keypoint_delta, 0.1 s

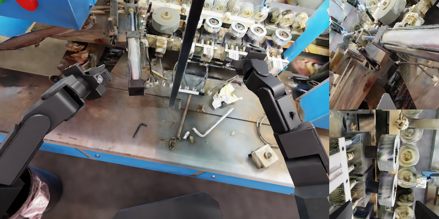R 371 494 521, 7 21 98, 2 -98 21, 57. L -148 431 346, 36 26 90, 52 74 -43, 0. Camera 766, 8 89 44, 100 -9 0

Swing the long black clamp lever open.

R500500500500504499500496501 L501505536498499501498499501
